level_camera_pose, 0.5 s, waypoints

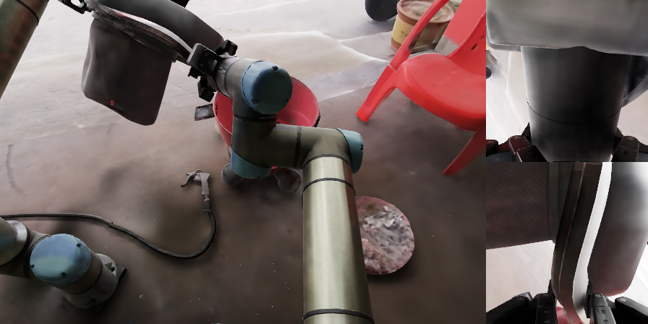R -85 462 610, -41 45 79, 47 -64 61, 30. L -362 413 831, 46 80 39, -48 59 -64, 73. Camera 975, 0 81 59, 100 0 0
R479615403459545579547436561030 L409603458546580539452559436073

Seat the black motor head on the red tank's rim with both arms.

R527611406481517597518404521000 L459600463574533559479594474033
